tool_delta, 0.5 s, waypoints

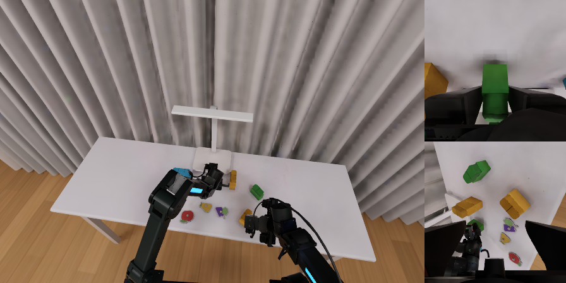R 207 814 313, -15 78 61, -9 61 -79, 80. L 8 947 544, 10 76 64, -99 0 15, 29. Camera 983, 0 76 65, 100 -1 0

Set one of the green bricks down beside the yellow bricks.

R499501500500500500501 L506503513497500497471
